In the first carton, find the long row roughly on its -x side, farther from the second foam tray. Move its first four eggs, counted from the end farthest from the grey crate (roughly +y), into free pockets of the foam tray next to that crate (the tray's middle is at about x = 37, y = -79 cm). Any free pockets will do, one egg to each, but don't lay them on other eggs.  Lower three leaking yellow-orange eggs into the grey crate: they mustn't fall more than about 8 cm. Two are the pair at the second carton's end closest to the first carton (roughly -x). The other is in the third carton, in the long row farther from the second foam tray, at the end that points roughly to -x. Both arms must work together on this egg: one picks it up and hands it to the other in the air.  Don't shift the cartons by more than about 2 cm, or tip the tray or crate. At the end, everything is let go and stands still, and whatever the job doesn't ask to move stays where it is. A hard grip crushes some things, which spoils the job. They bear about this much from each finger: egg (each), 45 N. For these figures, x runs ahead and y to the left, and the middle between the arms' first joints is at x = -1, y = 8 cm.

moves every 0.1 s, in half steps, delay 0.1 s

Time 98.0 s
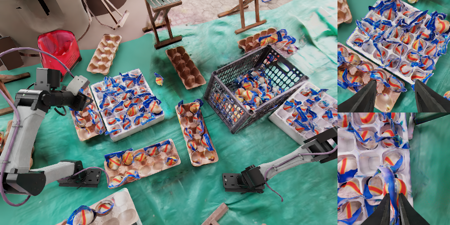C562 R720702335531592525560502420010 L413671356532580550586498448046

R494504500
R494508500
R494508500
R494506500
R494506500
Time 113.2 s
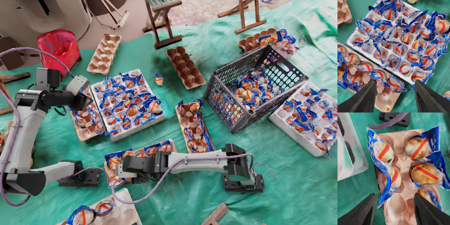C562 R465710286449586502482487597047 L413671356532580550586498448046

hold
hold
hold
hold
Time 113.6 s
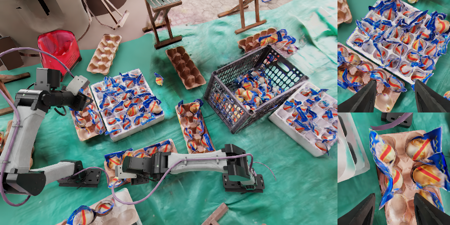C562 R464710285449586501481487597047 L413671356532580550586498448046

hold
R492520500500506500495
R482542498501512499495
R483540497501510499493
R484544501501510499491
R484532507503510503493
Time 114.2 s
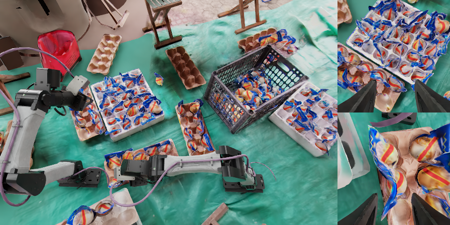C562 R462716284450587502482488598039 L413671356532580550586498448046

R483528511503512506500
R489526511503510503500
R494530508503508500500
R500532508501506499500
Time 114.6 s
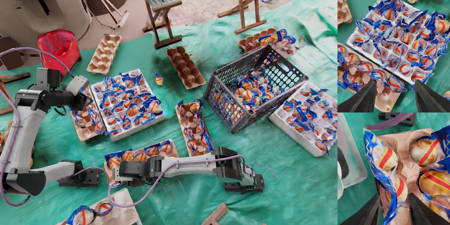C562 R459719284448585503485487598035 L413671356532580550586498448046

R500532508503506497500
R503532509501506496500
R506534509501506496500
R504532510501506496500
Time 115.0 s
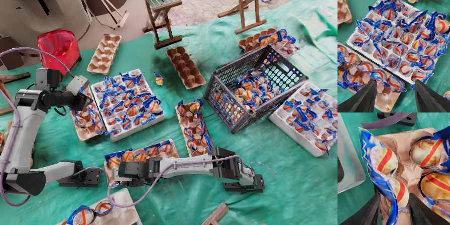C562 R458722284448585503485487598035 L413671356532580550586498448046

R506524511501506499495
R507520513503506497495
R510518513501506496489
R513518513501506496489
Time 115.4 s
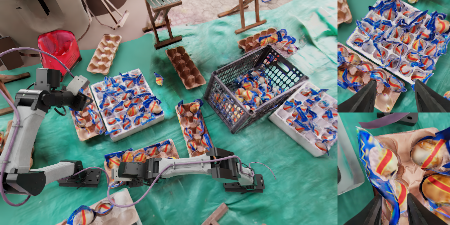C562 R457723284447585503485487598028 L413671356532580550586498448046

R513518513501506496489
R513518513501506496489
R513518513501506496491
R514518512501506496493
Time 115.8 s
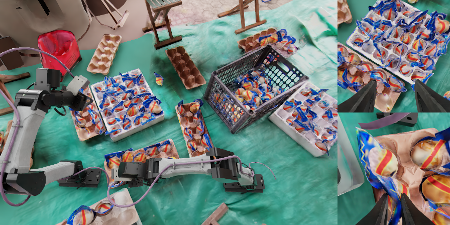C562 R457723284447585503485487598016 L413671356532580550586498448046

R514518509503504494495
R514516509502504493495
R514516509502504493505
R514516509502504493500
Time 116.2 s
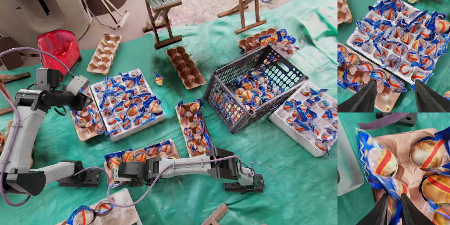C562 R457723284447584504486487598015 L413671356532580550586498448046

R514516506502502493500
R514516506502502493500
R514516506503502494500
R513516504502502493500
R514516506502502493500
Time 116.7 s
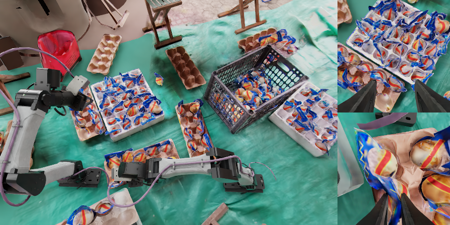C562 R457723285446584504486487598015 L413671356532580550586498448046

R514516506502502493500
R513516504502502493500
R500484500501500501500
R487450496500500511500
R487428498500500511500
R489408500500500511500
R487380501500500511500
R486356500501500513500
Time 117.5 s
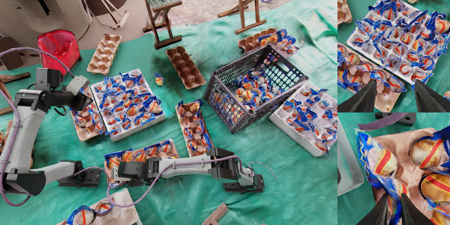C562 R457721285447585504486487598015 L413671356532580550586498448046

R511334511501506513500
R541326522500512511500
R545360520498510507500
R565364529500516508500
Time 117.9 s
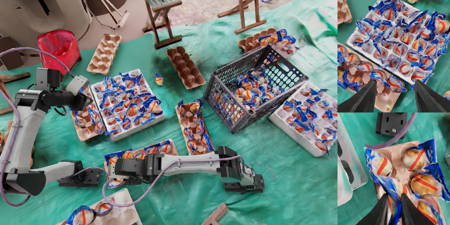C562 R458707285447584505489486598015 L413671356532580550586498448046

R581372544500522508500
R598386552498526507500
R600396551498526507500
R591408545498526507500
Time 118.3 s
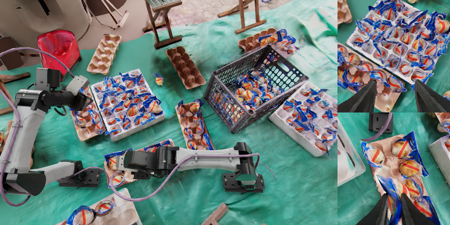C562 R470694291447584510498487599015 L413671356532580550586498448046

R562434529500518506500
R563442528499518504500
R570444532499518504500
R586436539499522504500
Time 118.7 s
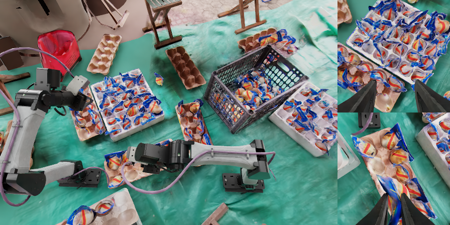C562 R478688295448584515507487599015 L413671356532580550586498448046

R566432533500518508500
R566430531501518510500
R572440531500518508500
R587446538499522504500
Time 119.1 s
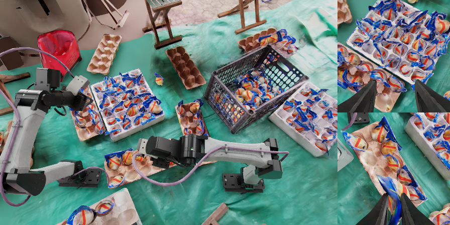C562 R489683300451585519517488598015 L413671356532580550586498448046

R567448532500516506500
R569444531501516507500
R573448529500518506500
R587450535499522504500
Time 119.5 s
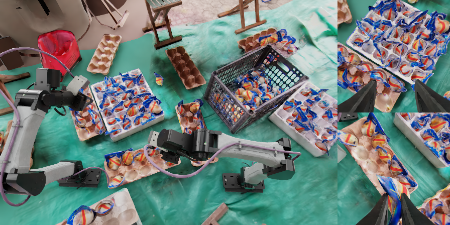C562 R499679305453585523525489596015 L413671356532580550586498448046

R594444539500524506500
R597444540500524506500
R597448537501522504500
R599452535500522503500
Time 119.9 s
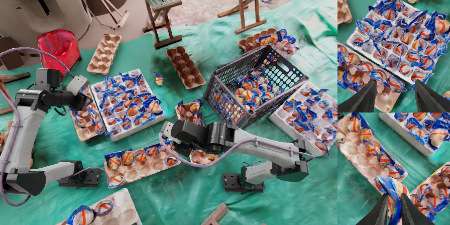C562 R511674312456585527537490592015 L413671356532580550586498448046

R599456532500522503500
R597456531500524503500
R597458528499524504500
R597458528500524506500
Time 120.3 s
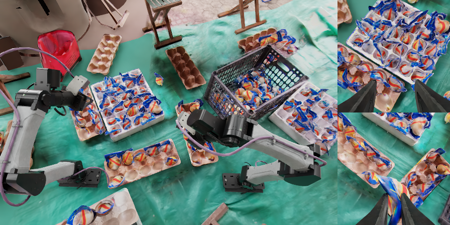C562 R525669318460586532548490587015 L413671356532580550586498448046

R597458525500522506500
R597460523500522506500
R594462520500520506500
R592462517500520506500
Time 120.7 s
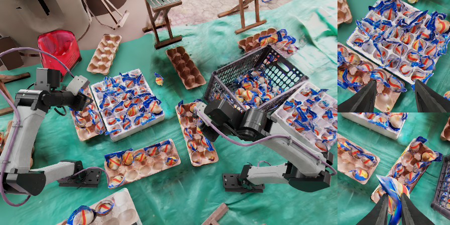C562 R537666324464585538560491579015 L413671356532580550586498448046

R590460515501518507500
R589456514503518509500
R588452513504518510500
R586450511506518511500
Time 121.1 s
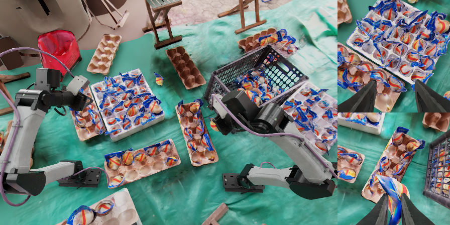C562 R554663331471586542574492567015 L413671356532580550586498448046

R585448510507516513500
R583450508508516511500
R579450507511516511500
R576452504511516511500
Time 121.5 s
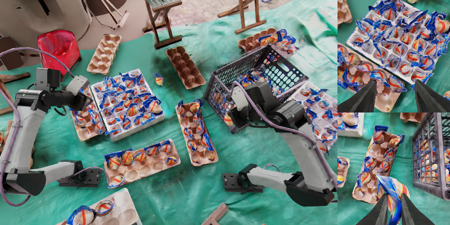C562 R569660336477585547584493553015 L413671356532580550586498448046

R576452504513516513500
R575452502515518513500
R572452502518520513500
R564452499520516512500
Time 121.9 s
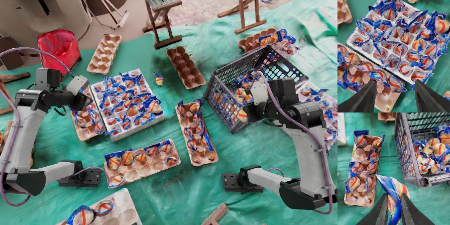C562 R584657340483584552593496536015 L413671356532580550586498448046

R565454501521516510500
R565456504524518507500
R564456505525518506500
R562460509524516505500
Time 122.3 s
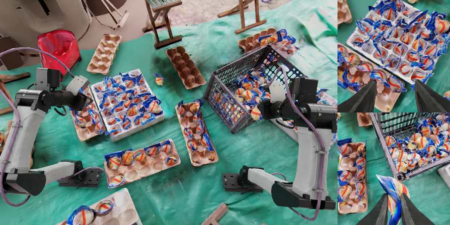C562 R597656341490582556598498521015 L413671356532580550586498448046

R565466512523516503500
R568472515521516502500
R569480519520514500500
R570484524517514500500
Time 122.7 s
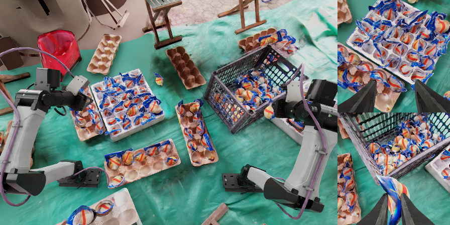C562 R613654341500579562600500501015 L413671356532580550586498448046

R572486525516514499500
R572486525517512497500
R573488524516514496500
R575488522516514496500
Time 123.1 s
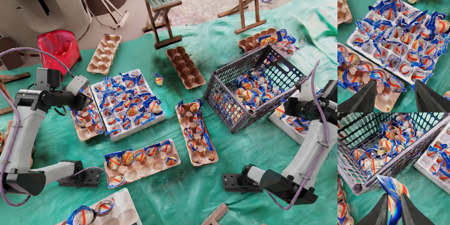C562 R627657343508578562599501486015 L413671356532580550586498448046

R576490524514514495500
R577492525514514495500
R576492524513514493500
R579492524513514493500
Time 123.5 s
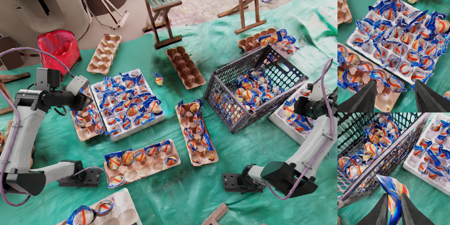C562 R640660345515578560597502474015 L413671356532580550586498448046

R582494521513514493500
R585496521510516493500
R585496521510516493500
R586496522509518492500
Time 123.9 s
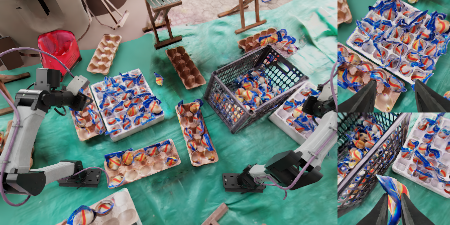C562 R653665347520579558593502464015 L413671356532580550586498448046

R589490520509520492500
R590484518510520490500
R595480517509520489500
R595478517510520487500
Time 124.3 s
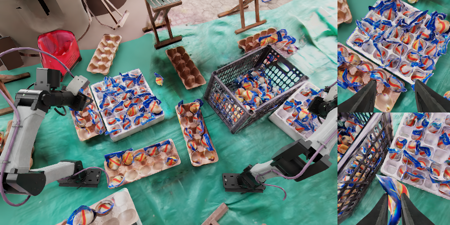C562 R664671349524581554590503456015 L413671356532580550586498448046

R593480518509520489500
R595484517509520489500
R595484517509520489500
R595486517507522490500
